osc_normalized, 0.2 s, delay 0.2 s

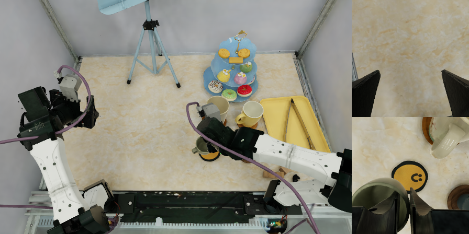R 202 -79 136, 63 22 -75, 36 -93 3, 12. L 248 346 272, 78 -21 -59, -25 -97 0, 87. Camera -160 12 950, 49 4 -87, 1 -100 -4

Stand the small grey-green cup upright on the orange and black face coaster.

[0.021, -0.066, -0.090, -0.012, 0.017, -0.035, 1.00, 0.000, 0.000, 0.000, 0.000, 0.000, 0.000, -0.96]
